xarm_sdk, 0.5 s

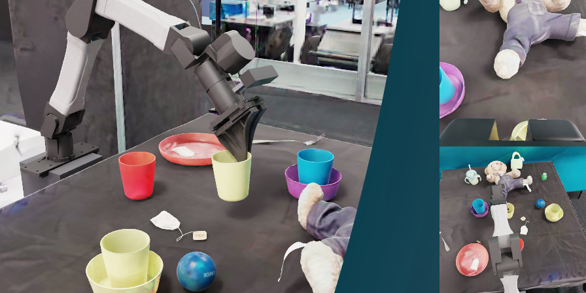R 514 9 112, 68 -8 -73, 1 -99 12, 5. Camera 1081 -919 568, -52 77 -37, 83 56 0
arm.set_servo_cartesian([513.7, 9.0, 111.7, 170.8, -42.3, 6.9])
arm.set_gripper_position(63)

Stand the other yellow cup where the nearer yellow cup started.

arm.set_servo_cartesian([509.2, 0.3, 113.9, 170.8, -42.5, 6.0])
arm.set_gripper_position(0)
